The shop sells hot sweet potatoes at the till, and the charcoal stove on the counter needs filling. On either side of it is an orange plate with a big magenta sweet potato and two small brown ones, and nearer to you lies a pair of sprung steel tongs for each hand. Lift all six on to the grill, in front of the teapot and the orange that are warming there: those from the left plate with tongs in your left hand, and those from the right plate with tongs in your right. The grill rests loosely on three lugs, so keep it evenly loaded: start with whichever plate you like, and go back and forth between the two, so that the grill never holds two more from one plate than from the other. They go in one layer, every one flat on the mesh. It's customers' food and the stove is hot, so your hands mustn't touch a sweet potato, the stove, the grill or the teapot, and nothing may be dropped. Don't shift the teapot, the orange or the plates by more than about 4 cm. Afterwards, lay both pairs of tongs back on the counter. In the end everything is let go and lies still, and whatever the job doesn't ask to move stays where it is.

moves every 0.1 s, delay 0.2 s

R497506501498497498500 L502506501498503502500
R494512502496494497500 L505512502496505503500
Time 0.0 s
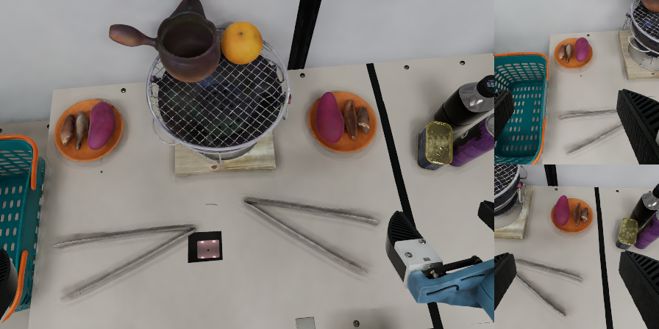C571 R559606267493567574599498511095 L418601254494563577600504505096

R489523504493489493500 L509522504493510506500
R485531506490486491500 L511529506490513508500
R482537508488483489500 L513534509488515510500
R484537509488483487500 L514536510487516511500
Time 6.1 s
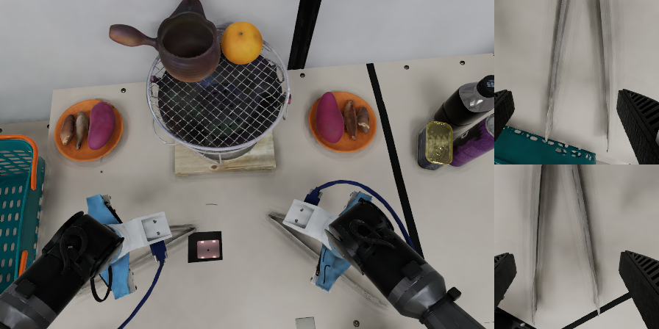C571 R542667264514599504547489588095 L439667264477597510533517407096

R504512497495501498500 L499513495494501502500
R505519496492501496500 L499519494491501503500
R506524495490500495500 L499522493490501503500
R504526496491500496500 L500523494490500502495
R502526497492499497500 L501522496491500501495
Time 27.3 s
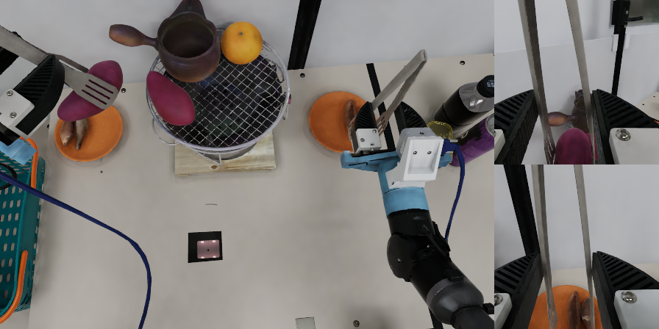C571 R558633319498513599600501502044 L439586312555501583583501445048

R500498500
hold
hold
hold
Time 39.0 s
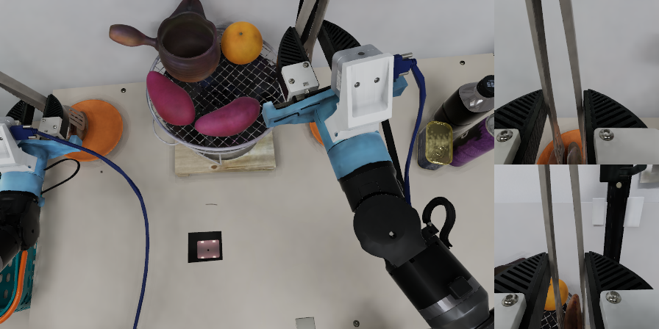C571 R515588322471503596596502529030 L405643328492514599600500509032

R474519510495495498490 L502510503
R482525508495497498490 L502512502
R489528506496498498490 L502509501
R493529505496499498490 L502504501
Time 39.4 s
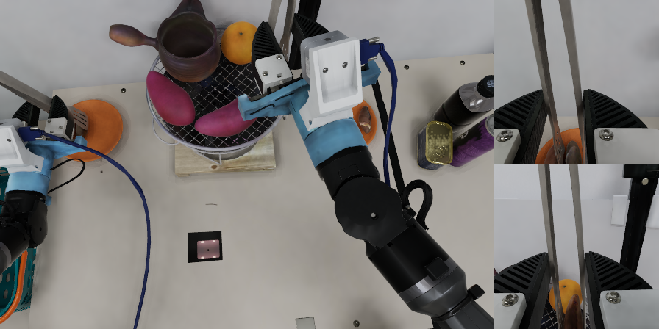C571 R509591325468507595595501532030 L405646329491513599600499509031

R495531505496499498490 L503500500
R496532506496500498490 L503498500
R497529506497500499490 L502498500
R498526506 L502498500
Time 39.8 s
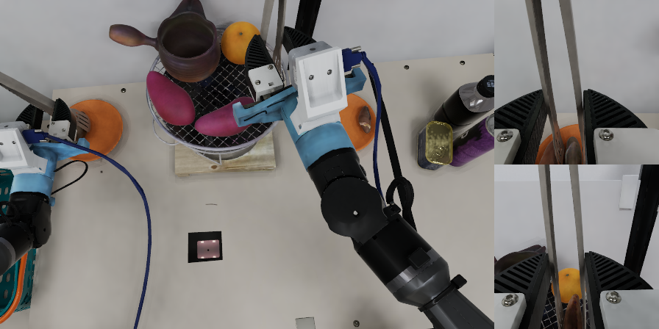C571 R507599325467510594594501533030 L405647329491513599600499509031

R499518504 L502498500500500500480
R500512503 L502498500500500500480
R500507503 L502499500500500500483
R500506503 L500499500500500500483
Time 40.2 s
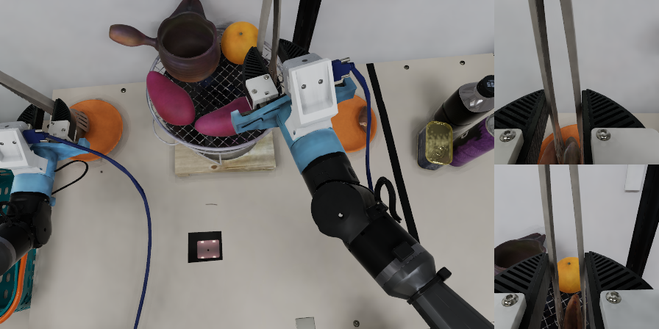C571 R506604326467512594594502533030 L406647329491513599600500509029

R500506503499501499514 L500487500500500500483
R500506503499501499505 L500476500
R500505503 L502464498501500501490
R500505502 L503454497503500501490
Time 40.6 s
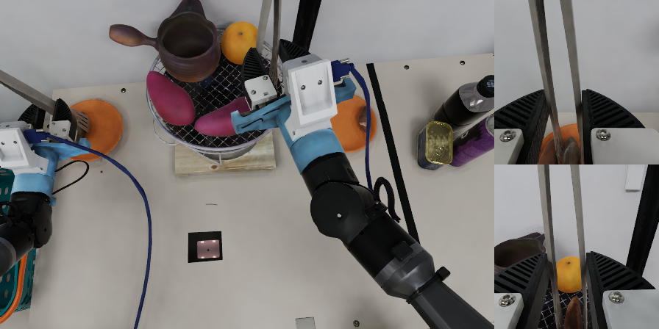C571 R507604326467512594594501533039 L406646329491514599600500509029

R500503501 L504456497504500501490
R500493499 L506456495505501501490
R501485497501500500500 L507455494505501501490
R501478496503499501500 L508453492505500501490
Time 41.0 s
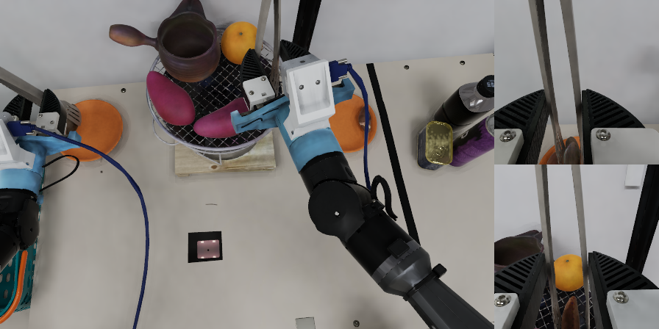C571 R507605327468513594595501532036 L407634327491511599600501509029

R500463493505498502500 L510443490506500501490
R500449490507498503500 L511435488507501501490
R512452488507500502500 L512437488507501501490
R523464487506503502500 L512444489506502501490
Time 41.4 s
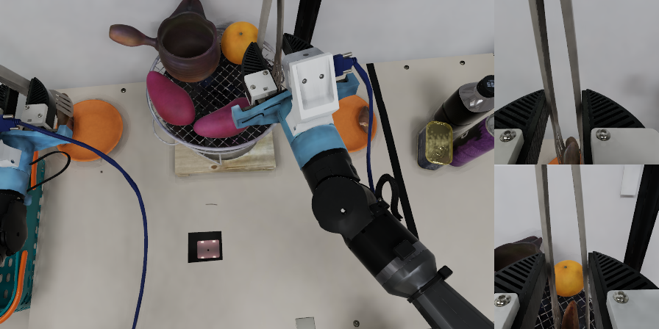C571 R508598327469510594595501531036 L410618324491506599600502508029

R528476487505504502500 L513451489505502501490
R536488489505507501500 L517456489504503500490
R543496490504510501500 L522458488504504500490
R547499490504511501500 L524459487504505499490
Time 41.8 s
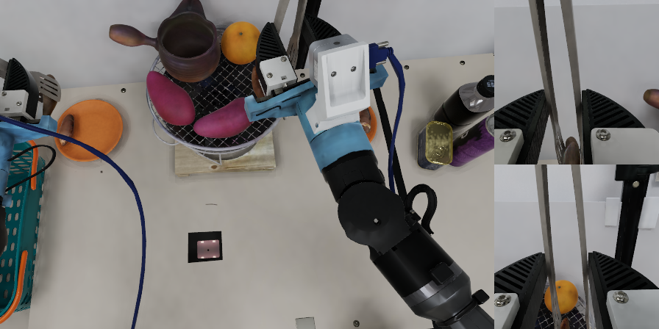C571 R515589323473503596596501527036 L414602320494501600600502506029

R547503491504511500504 L529463487503507499490
R546506491504511499500 L533468486502508499490
R545509491504511499500 L536471486501509499490
R541515493503510499500 L535477487500509500490
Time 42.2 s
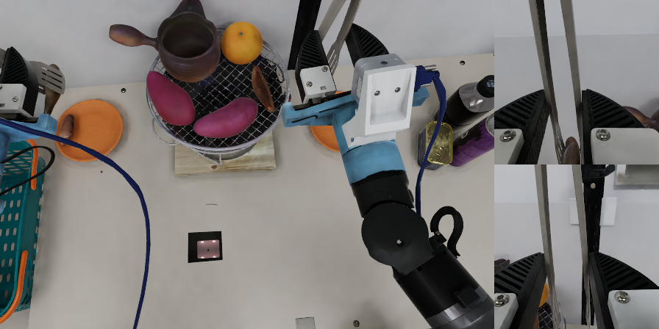C571 R530591321485500599599499515040 L424592316501498600600501499029

R538521494502509498500 L533482489499508500490
R535524494501509497500 L531485490499508500490
R529529495499507497500 L525488492499506500490
R525531497498506497500 L518489493499505499490
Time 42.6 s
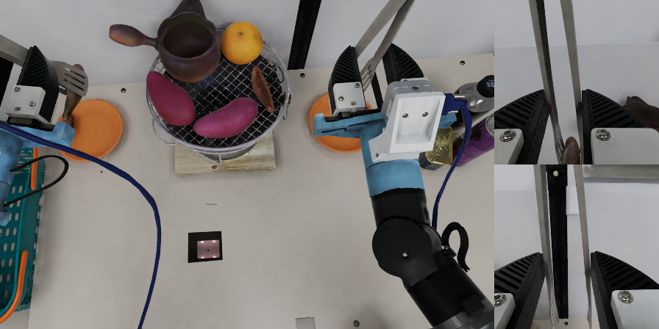C571 R542599319496500600600497504041 L435587313511500599599501489029

R522534498498505497500 L514490494500504500490
R519537499497504496500 L508490496
R516541501496503496500 L504490498
R514541501496502496500 L501490498
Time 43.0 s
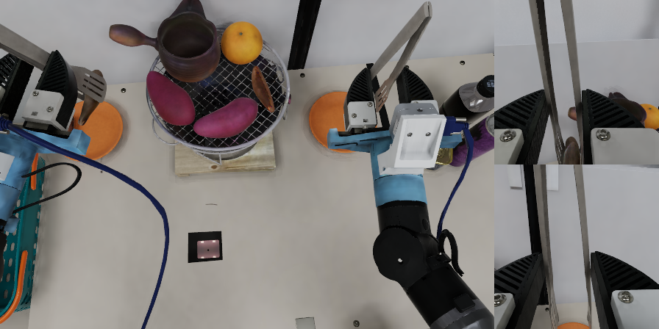C571 R550610318503503600600493498041 L441587311516502599599500484029

R510528501497502498500 L501491498
R509523501498501499500 L500491498
R508520501498501499500 L500491499
R509520500498501499500 L500492499
